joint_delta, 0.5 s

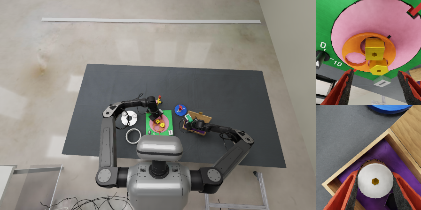R joints 12 126 -52 -45 -69 48, 379 -239 35, 31 16 -94, 54 -84 3, 41. L joints -29 168 -87 -5 78 -116, 383 16 117, -27 -21 -94, 62 -78 0, 59. Camera 78 5 1225, 37 1 -93, 3 -100 0

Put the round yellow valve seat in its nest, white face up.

R491503492493502499493 L500500500500500500501
